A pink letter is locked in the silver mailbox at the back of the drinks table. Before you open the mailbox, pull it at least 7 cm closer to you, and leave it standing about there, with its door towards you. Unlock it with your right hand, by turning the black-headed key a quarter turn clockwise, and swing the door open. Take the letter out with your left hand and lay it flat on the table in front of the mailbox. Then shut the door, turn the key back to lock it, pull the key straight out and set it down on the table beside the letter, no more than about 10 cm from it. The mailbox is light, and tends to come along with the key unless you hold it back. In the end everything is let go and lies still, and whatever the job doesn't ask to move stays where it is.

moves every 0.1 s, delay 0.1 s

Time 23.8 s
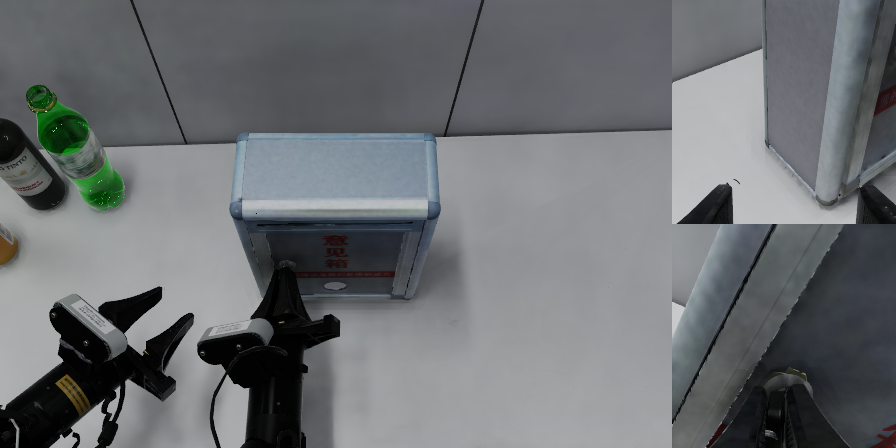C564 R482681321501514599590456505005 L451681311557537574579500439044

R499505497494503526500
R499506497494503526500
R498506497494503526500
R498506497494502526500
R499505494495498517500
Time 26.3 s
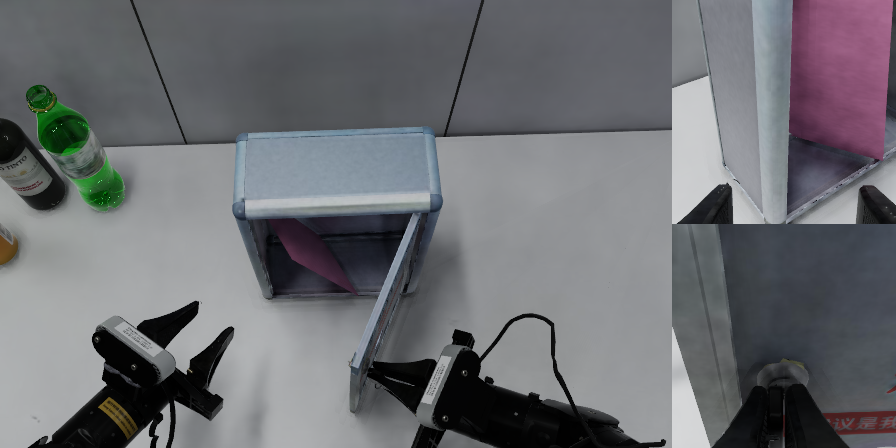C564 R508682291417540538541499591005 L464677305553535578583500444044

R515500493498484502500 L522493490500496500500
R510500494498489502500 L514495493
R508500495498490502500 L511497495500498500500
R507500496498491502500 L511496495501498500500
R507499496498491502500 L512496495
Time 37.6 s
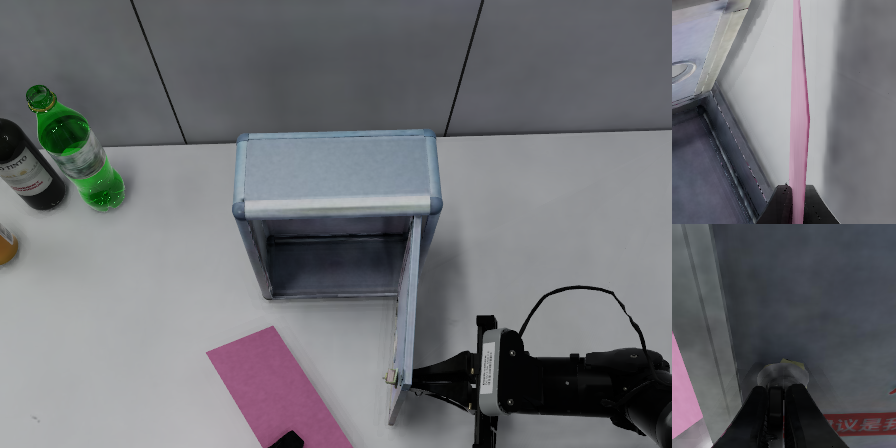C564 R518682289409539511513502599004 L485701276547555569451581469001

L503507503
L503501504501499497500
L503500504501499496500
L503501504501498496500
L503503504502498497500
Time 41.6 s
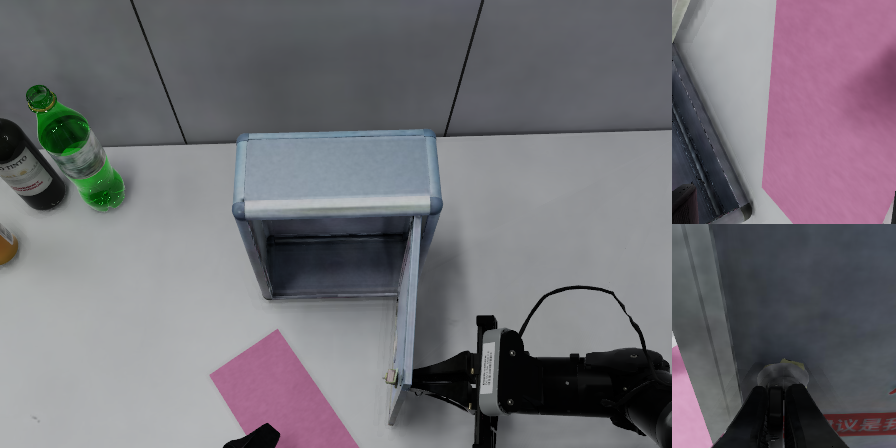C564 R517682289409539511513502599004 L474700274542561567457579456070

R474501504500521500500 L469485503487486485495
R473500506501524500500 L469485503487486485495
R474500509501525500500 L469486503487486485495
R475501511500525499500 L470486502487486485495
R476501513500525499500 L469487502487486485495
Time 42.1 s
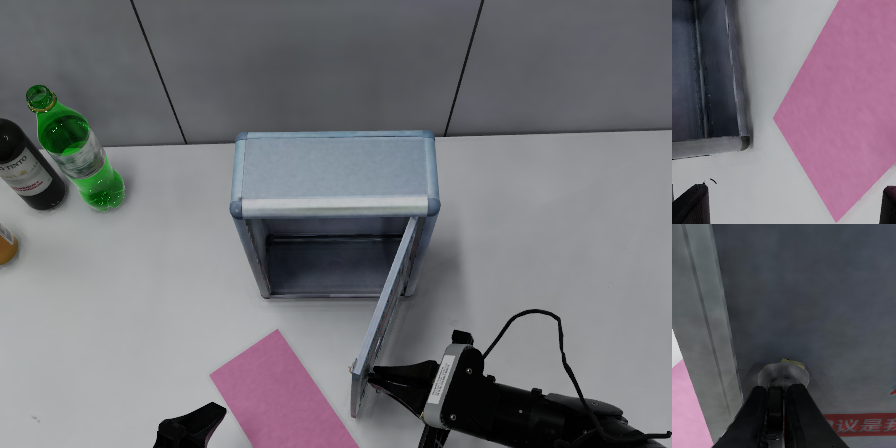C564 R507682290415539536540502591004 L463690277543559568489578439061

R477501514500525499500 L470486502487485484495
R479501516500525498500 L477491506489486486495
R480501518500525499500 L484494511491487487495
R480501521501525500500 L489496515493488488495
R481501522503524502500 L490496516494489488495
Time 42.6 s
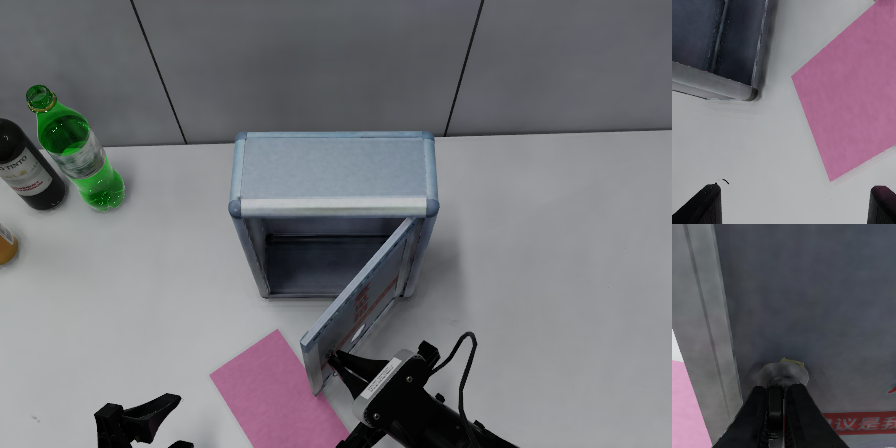C564 R496682296432539563568501573004 L454685280543560568517568429052

R483501523504524502500 L492497516494489487495
R485501525505524502500 L492498515493490487495
R486501526505524502500 L493498515493490487495
R487502526505524502500 L493498515493490486495
R489502527505524501500 L494499515492491486495
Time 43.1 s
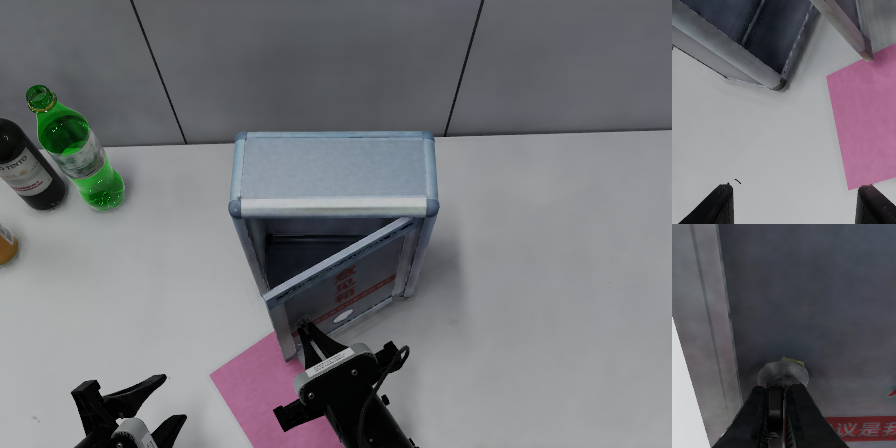C564 R488682304455533583588501547004 L452683286543557570539557428043

R490502527506524501500 L493499515492491486495
R492502528506523500500 L494499514492492486495
R494502528506523499500 L494498514492492486495
R496502524503519499500 L495498514492492486495
R497503520501516498500 L495498514491492486500
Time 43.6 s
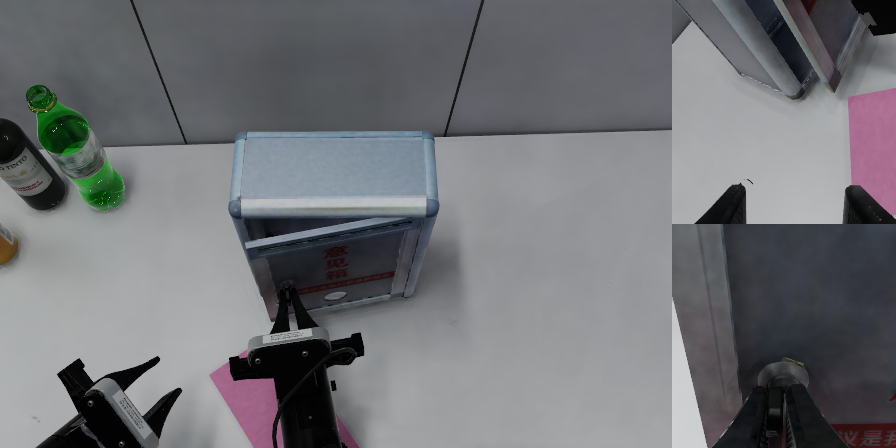C564 R483682315485524596599501516004 L450682291546555569558540429034

R498503516500511498500 L496498514491493486495
R499503514500508498500 L496498514491493485500
R499503510501503490500 L497498513491494485495
R499503507502499482500 L497497513491494485500
R500503505503497475500 L498497513490495486500
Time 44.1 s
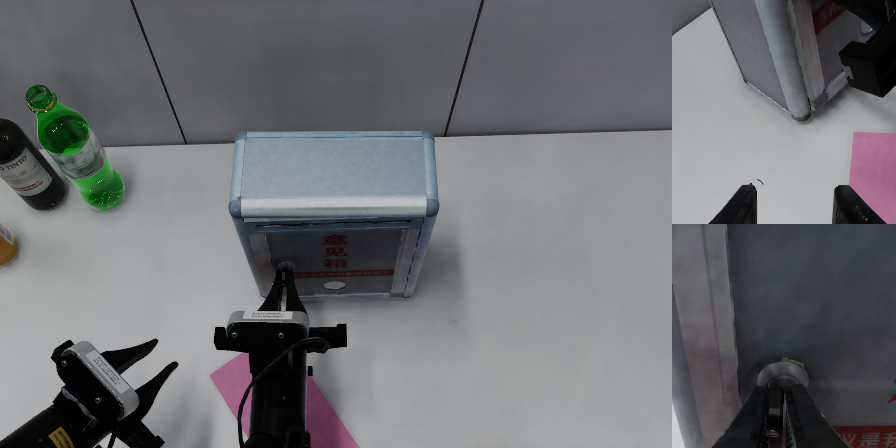C564 R482682321499522598600497502005 L450680296551553568571519432026

R499504505503496473500 L498497513490495486500
R499503505504495472500 L498497513490495486495
R498503505504494472500 L498498513489495486495
R498503505504493472500 L499497514489496486495
R498503505504493471500 L499497514489496486500
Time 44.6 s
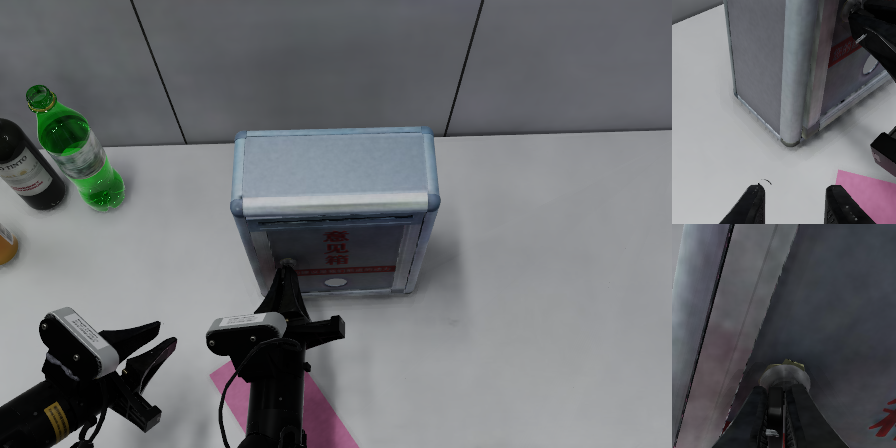C564 R483682321502517598593465504005 L450678301557551564577495436021

R498504505503493471500 L500497513489496486495
R497504505503492471500 L500497513489496486500
R497504505504491472508 L501497513489496486495
R497504505505490472500 L501497514488497487500
R497503504505489473500 L501497514488497487500
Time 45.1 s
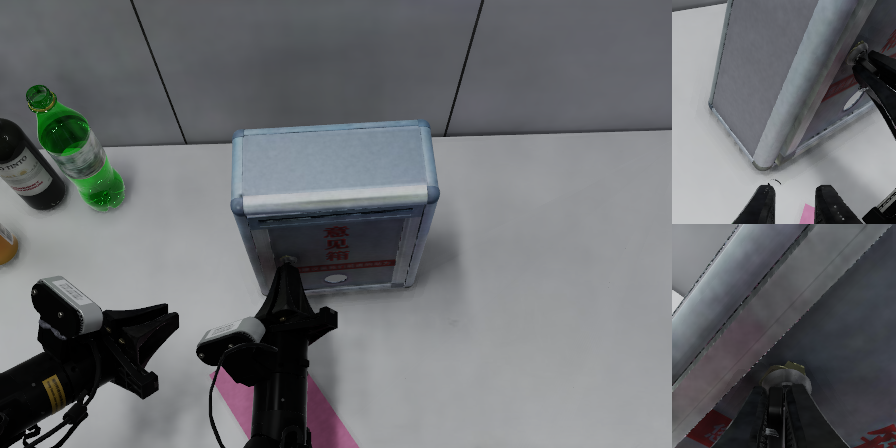C564 R483682322500512599575434508005 L452676307564547560576470442013

R497503504505489473500 L501497513488497487500
R497504503505488473500 L501497513487497487500
R496504502505487472500 L501497513487497488500
R496504501505486472500 L502497513487497488495
R496504500505485472500 L502498512487498489495
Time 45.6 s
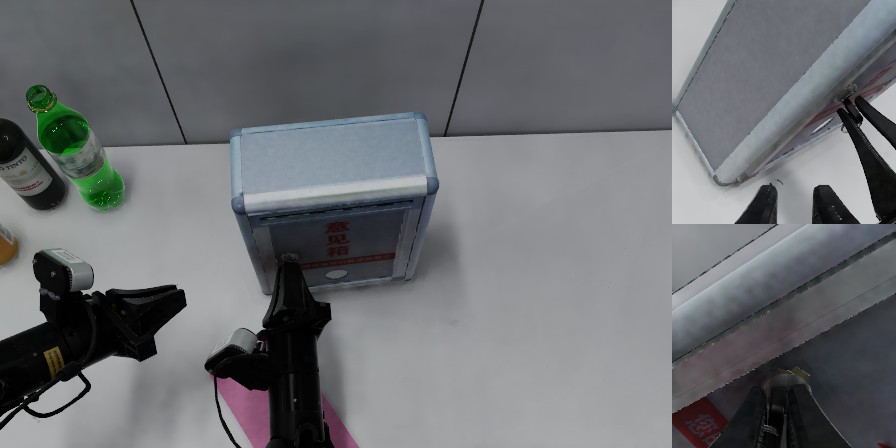C564 R483682323491506599551414510006 L454673312571544555570447452011

R495504499505484472508 L502498512487498489500
R494504498505484471500 L502498512486498489500
R493504497504484471500 L515501509490498493500
R492504496503484472508 L527503507495499496500
R492504496502487477500 L527504505
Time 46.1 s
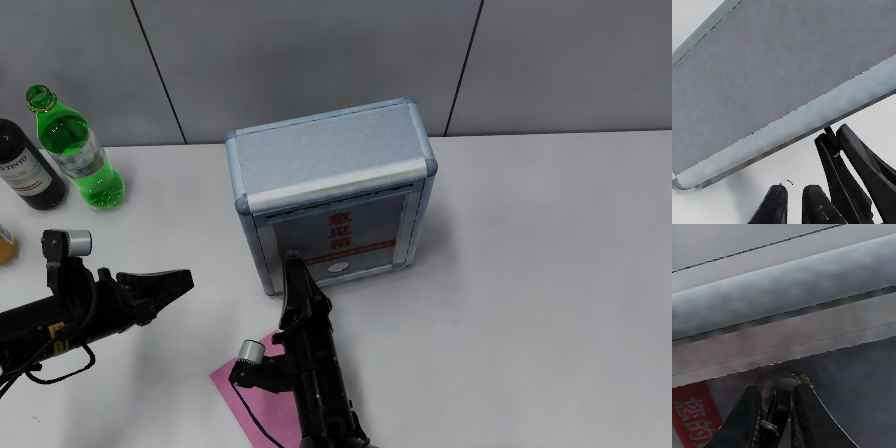C564 R484682324478503597526404509009 L456672316576542549562431464005

R492504495502488478500 L528504506
R492504495502488479508 L525503508500497501500
R492504494502488479500 L524504508500497502500
R492504494502489482500 L517503508501497502500
R492504495501492487508 L513504509500497502500
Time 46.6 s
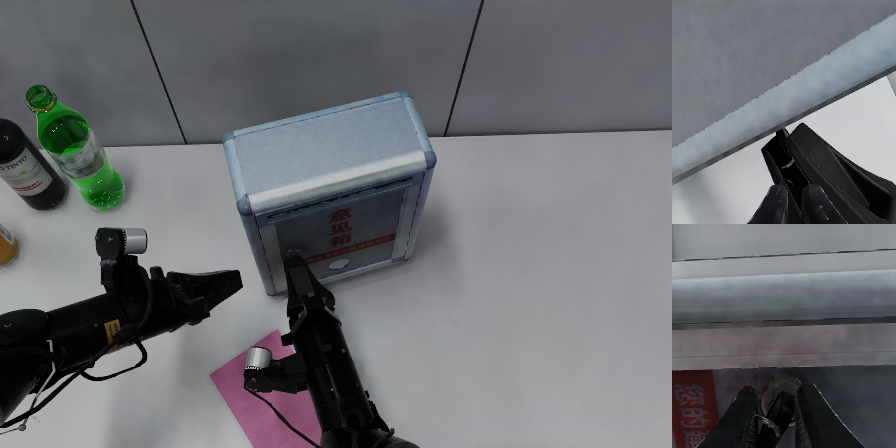C564 R484682324468507594503400509012 L471672316578542547561429464005

R492504495501493490500 L510505509501497501500
R492503495500494491500 L509505509501497501500
R492503495500495492500 L507505508
R492503495500495493500 L506504508501498502500
R492503495500495494500 L505504508
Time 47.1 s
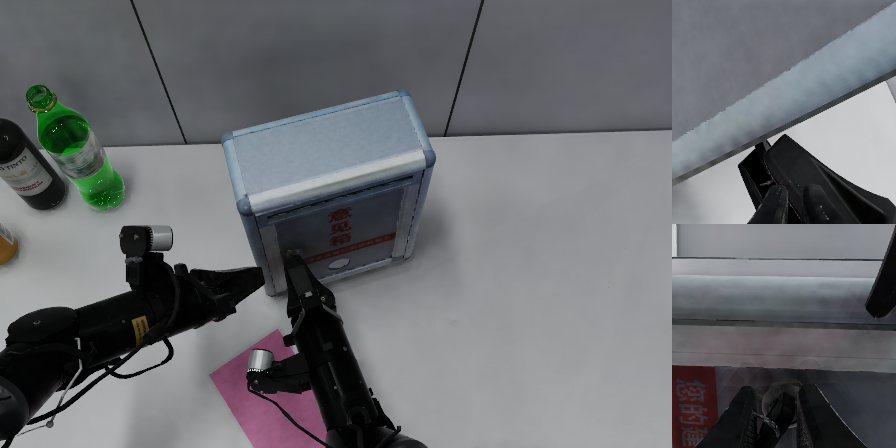C564 R484682324466509594498400508013 L476673317577542548561429464005

R492503495500495494500 L505504508
R492503495500495494500 L504504508
R492503495500495494500 L501504507
R492503495500495494500 L499504506
R492503495500495494500 L497504505
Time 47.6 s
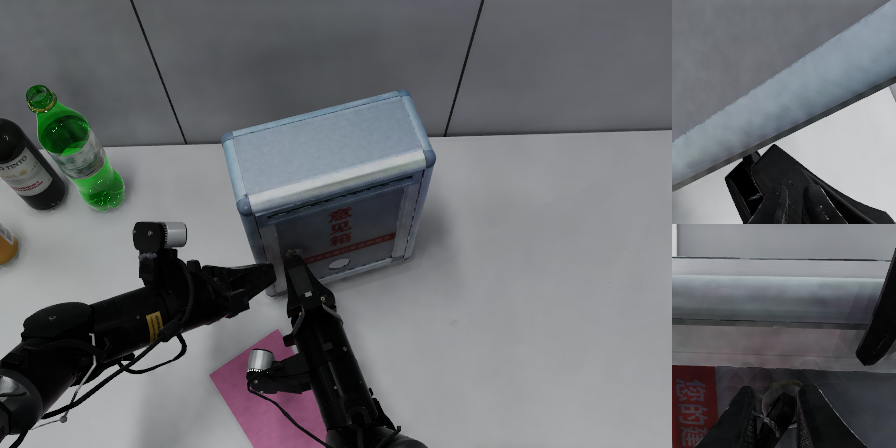C564 R484682324466509593497400508013 L479673318577542548561429464005

R493503495500496495500 L497503505
R494503496500497496500 L497503505
R496503497500498497508 L497503505
R497503497 L497503505
R497503497 L497503505
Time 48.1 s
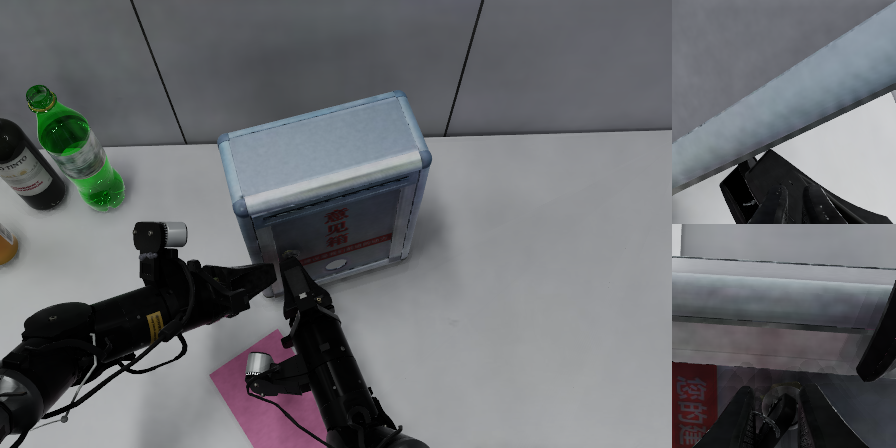C564 R483682323463509593493401507014 L479673318577542548561429464005

R497503497 L497503505
R497503497 L497503505
R497503497 L497503504
R498503497 L498502503
R497503497 L499501502
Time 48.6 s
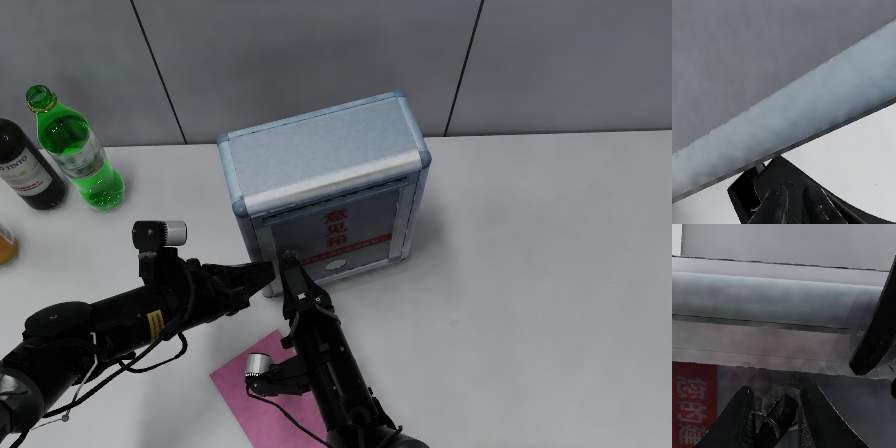C564 R483682323463509592492401507014 L479674319576543549562430465005

R498503497 L499501502
R498503497 L499501501
R497503497 L499501501
R498503497 L499501501
R498503497
R498503497 L499501501
R498502498
R498503497
R498502498
R498503498
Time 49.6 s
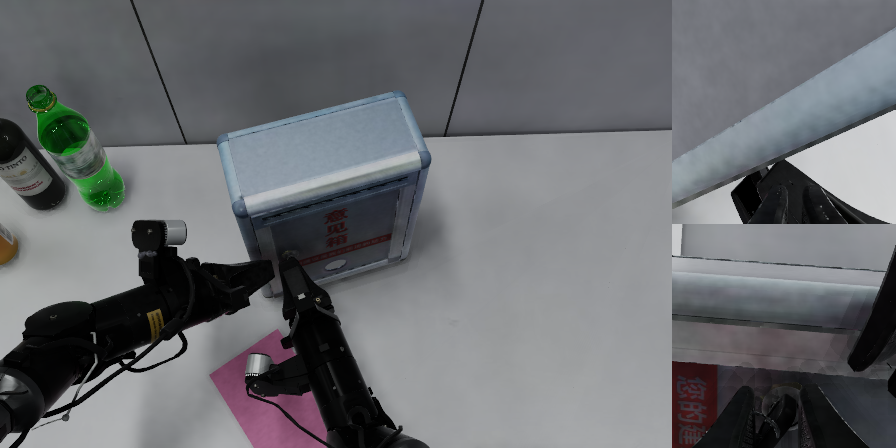C564 R483682323463509592492401507014 L478674319576543549563431464005

R498503498
R498502498
R499502498497499508500
R501501498494499516500
R501501499493499523500
R502501500492500526500
R502501502492501527500
R503501503492501528500
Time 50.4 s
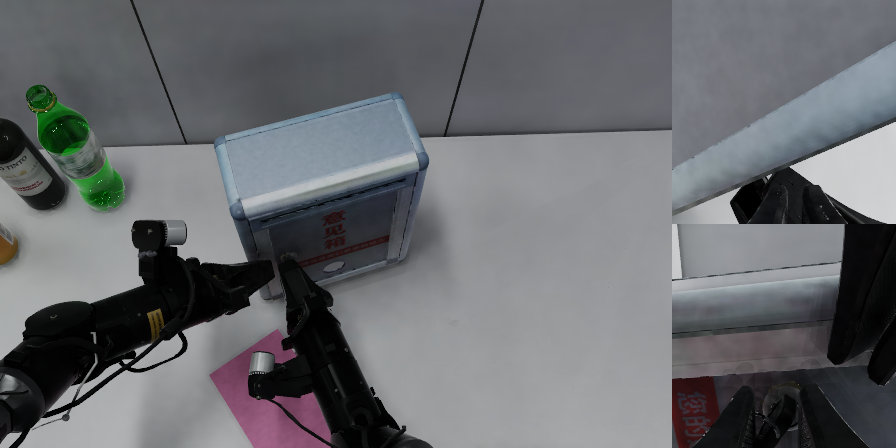C564 R483682322460508591508401513014 L478674319576543549563431464005

R503501504492501528500
R504502504492502528500
R505502505492502528500
R506503506491503529507
R506503507491503529500
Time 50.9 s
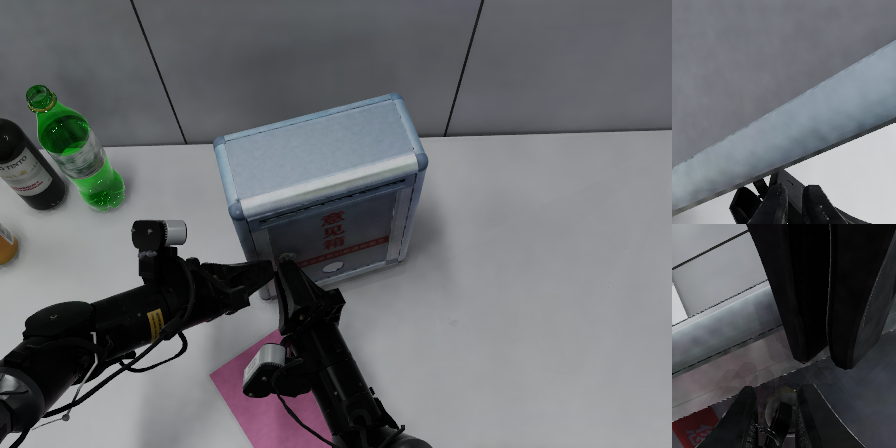C564 R481681322457503590542412523012 L478674319576543549563431464005

R506503507491503529500
R506504509496504513507
R505504510500505498500
R505504511504505486500
R505505511504506481507
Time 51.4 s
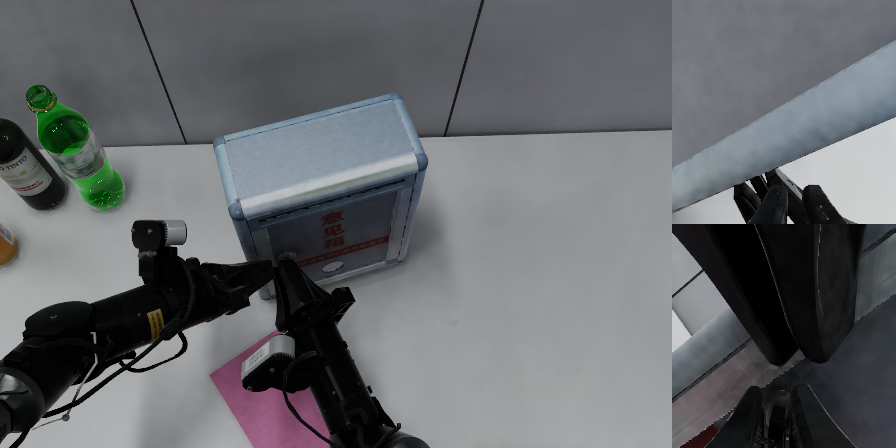C564 R481681323458500591555421526008 L478674319576543549563431464005

R506506511504506479500
R506506510504506479500
R507505510504506479507
R507505509504506479500
R508505508503505479500
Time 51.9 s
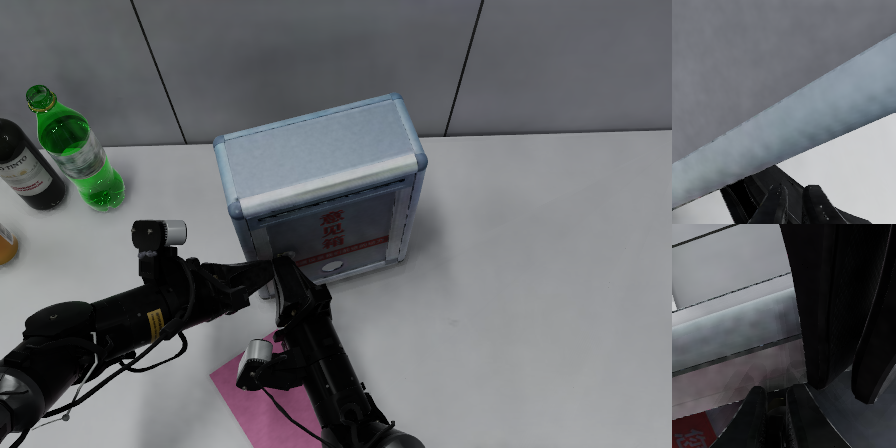C564 R480681324460504592529406516005 L478674319576543549563431464005

R508504507503505480500
R509504505503504480500
R509503504503504480500
R509503504501504487500
R509502505500505495500
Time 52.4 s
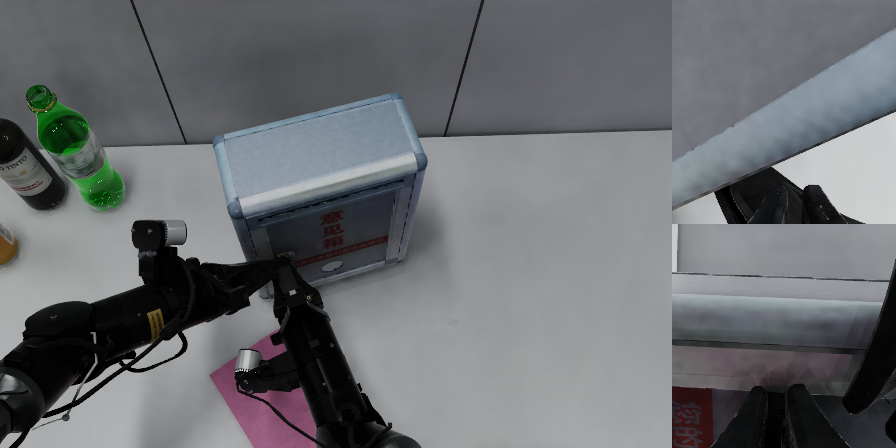C564 R480682324463509592493400507005 L478674319576543549563431465005

R509502505499504501500
R509502505498504503500
R509501506498504504500
R509502505498504504500
R509502505498504504500
R509501506498504504500
R509501506498504504500
R509502505498504504500
R509502505498504504500
R509501505498504504500
R509501506498504504500
R509502506498504504500
R509501505498504504500
R509501505498504504500
R509502506498504504500
R509502506498504504500
R509501505498504504500
R509501505498504504500
R509502506498504504500
R509502506498504504500
R509502505498504504500
R509501505498504504500
R509501505498504504500
R509501506498504504490 L502500504500492500500
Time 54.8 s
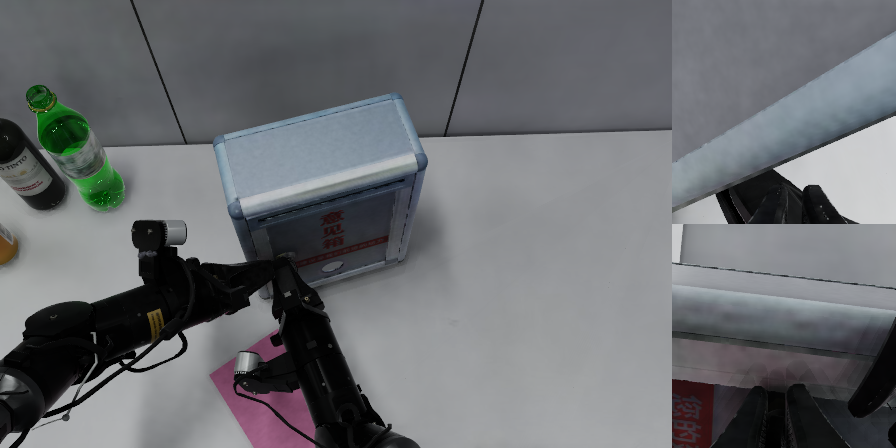C564 R480682324463510592488401506005 L478674319576543549563431465005

R509502506498504504495 L504500507500485500500
R507501504502503510496 L505500509500479500500
R505501501506502516496 L504497510500477500500
R504501496505502515496 L497495507501484500500
R502501490503502511496 L490495503501492500500
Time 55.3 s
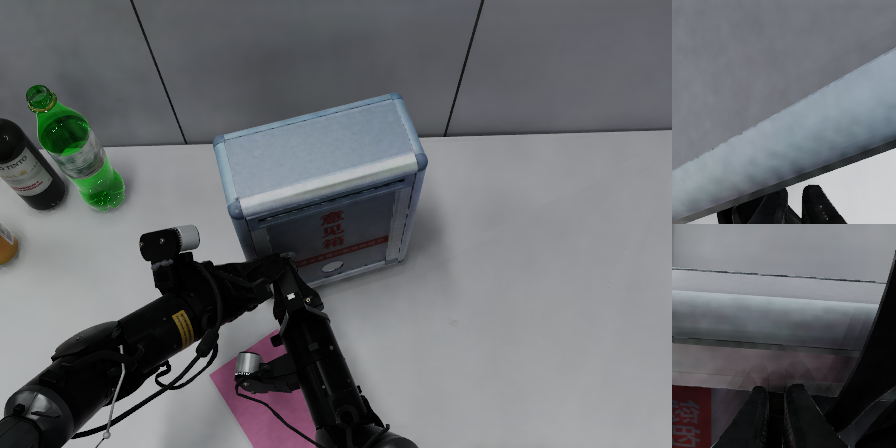C564 R480682324463504593495400503004 L481676322563544564569431479005

R500502486500502507497 L487494501501497500500
R499502482500502505497 L484494502
R498502480499501504497 L483493504
R498502478499500503497 L481493506501497499500
R498502475497500503497 L480493509501496499500
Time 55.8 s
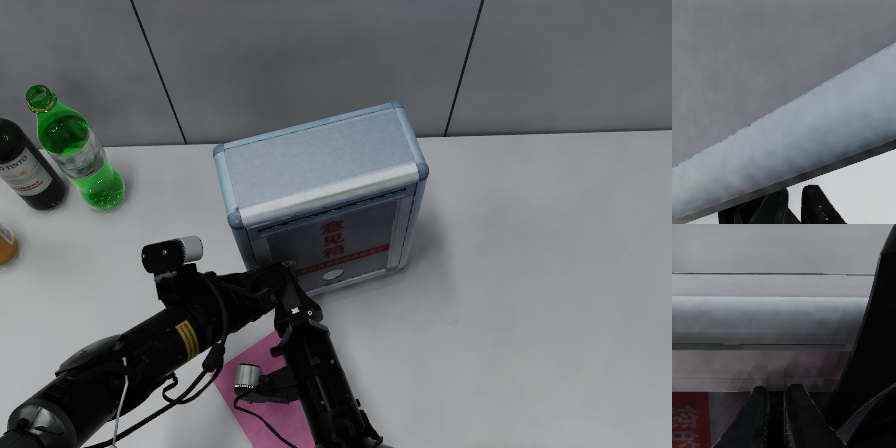C564 R480682321464501593499400501004 L481676319563545563569431479005

R498502472497499502497 L478492511502495499500
R499502470496499502497 L478492514502493500500
R499502467495498501497 L476491517502492500500
R499503465495497501497 L476490520502491500500
R498502462496497501497 L474491522502490501500
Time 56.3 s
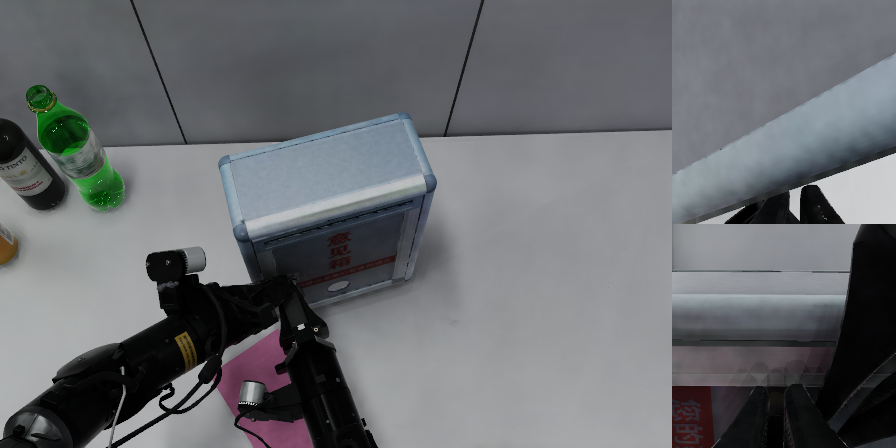C564 R482682316466503594499400503004 L483676316567544560567430475004

R496503461496496501497 L471491525501488501500
R494503461496495501497 L468492528501487501500
R492503462496495501497 L464492532501486501500
R489504465496494501497 L462492534501484501500
R487504466497494501497 L460493536500483501500
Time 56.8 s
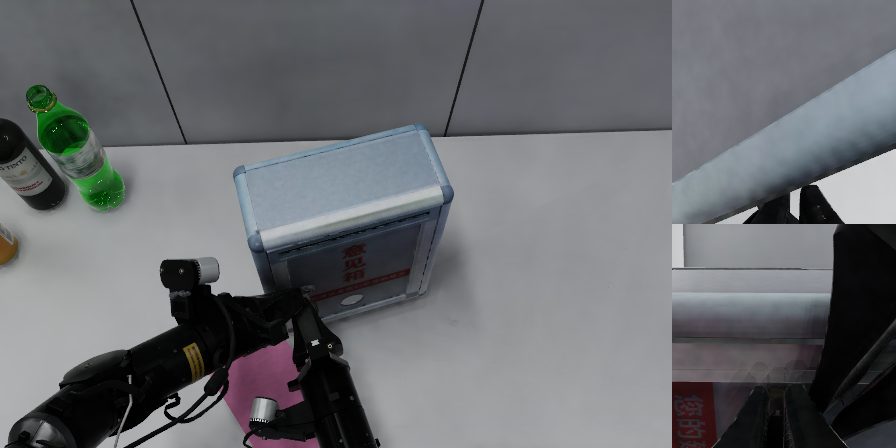C564 R487681311468507594498400507004 L487676311572542555565430470004

R486505465497493501497 L458493538500482501500
R486505464497493501497 L457493539500481501500
R486505463497493501497 L457493540500481501500
R486505462497493501497 L456494541500480502500
R485505464497492501497 L455494542500480502500
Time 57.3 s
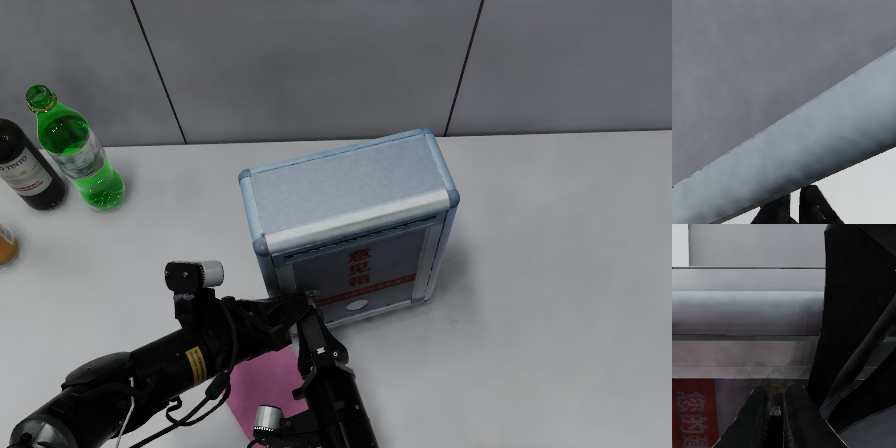C564 R488680308469509595498400509004 L488675310574542553563429468004

R484505466497492501497 L454494542500480502500
R482506468497492501497 L453494543500479502500
R487504478498495502497 L459495537500482501500
R502499500499501504497 L483496515500493500500
R509498506499504505497 L498496504
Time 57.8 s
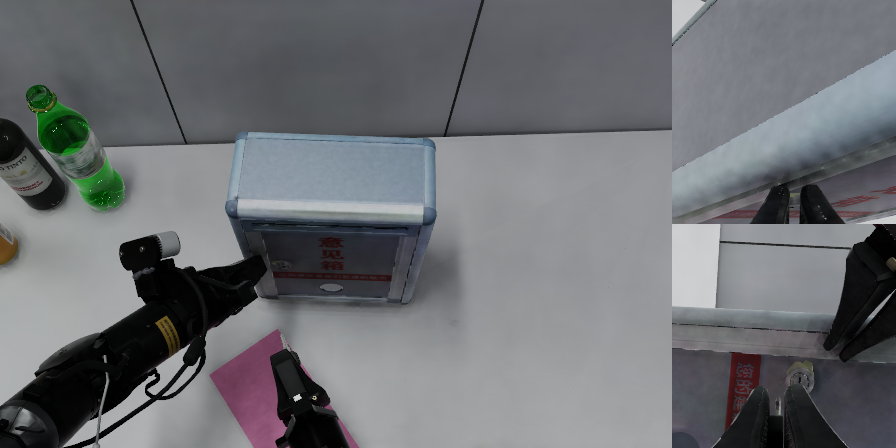C564 R481682296458512590493401510004 L476675321560544566570431482004

R509498507499504505497 L499496504
R509498507499505505497 L499496504
R509498507499505505497 L499496504
R509498507499504505497 L498496504
R509498507499504505497 L498496504
R509498507499505505497 L499496503
R509498507499505505497 L500496502
